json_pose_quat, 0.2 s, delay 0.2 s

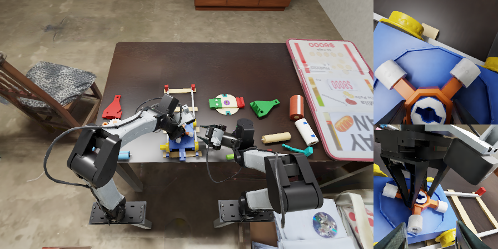R 291 -83 125, 44 86 -24, 82 -27 51, 43. L 326 4 76, 23 -44 -87, -89 -46 0, 40. Camera -98 -2 843, 51 -2 -86, -2 -100 2
{"right": {"position": [0.291, -0.083, 0.125], "rotation": [0.168, -0.535, -0.578, -0.592], "gripper": 0.043}, "left": {"position": [0.326, 0.004, 0.076], "rotation": [0.136, 0.825, -0.502, 0.220], "gripper": 0.040}}

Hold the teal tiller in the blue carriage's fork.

{"right": {"position": [0.331, -0.112, 0.156], "rotation": [0.180, -0.631, -0.505, -0.561], "gripper": 0.044}, "left": {"position": [0.325, 0.004, 0.074], "gripper": 0.064}}
